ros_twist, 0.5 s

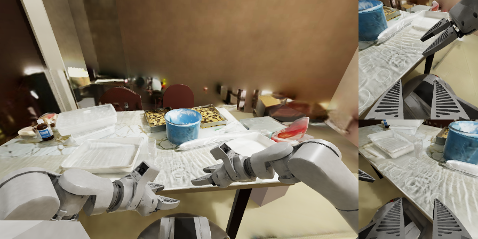R 194 -67 91, 49 51 -71, 72 -69 0, 76. L 107 62 92, 49 -51 -71, -72 -69 0, 76. Base. Camera -242 25 586, 89 -1 -46, -1 -100 0

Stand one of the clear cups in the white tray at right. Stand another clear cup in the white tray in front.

right_twist: {linear: {x: 0.000, y: 0.000, z: 0.000}, angular: {x: 0.00, y: 0.00, z: 0.00}}
right_gripper: {position: 0.076}
left_twist: {linear: {x: 0.000, y: 0.000, z: 0.000}, angular: {x: 0.00, y: 0.00, z: 0.00}}
left_gripper: {position: 0.076}
cmd_vel: {linear: {x: 0.049, y: -0.004}, angular: {z: 0.000}}
